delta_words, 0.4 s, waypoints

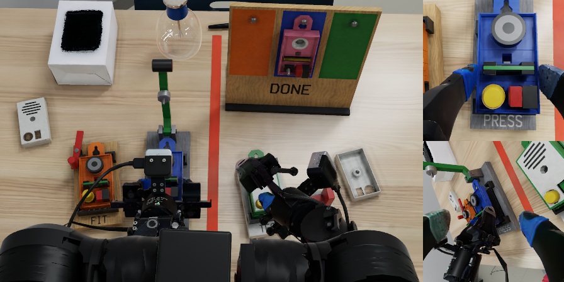R 66 859 330, -45 63 63, 50 76 -41, 71. L -83 953 360, 1 71 70, 100 -1 0, 60. Camera 1012, 0 91 42, 100 0 0

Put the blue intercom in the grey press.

R right 0 open 1 L down 6 near 2 tipleft 1 close 41
